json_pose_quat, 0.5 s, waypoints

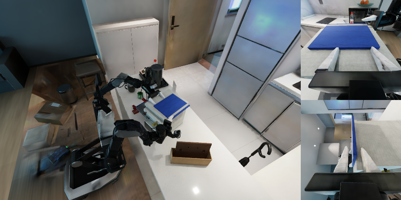R 449 -318 276, 79 61 0, -1 1 -100, 36. L 446 -125 277, 31 -93 -19, -95 -32 -1, 96. Camera 87 -825 1055, 27 66 -70, 93 -38 0
{"right": {"position": [0.449, -0.318, 0.276], "rotation": [0.637, -0.633, 0.314, -0.307], "gripper": 0.036}, "left": {"position": [0.446, -0.125, 0.277], "rotation": [0.370, 0.625, -0.453, 0.517], "gripper": 0.096}}

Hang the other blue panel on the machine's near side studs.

{"right": {"position": [0.459, -0.309, 0.275], "rotation": [0.638, -0.635, 0.311, -0.305], "gripper": 0.000}}
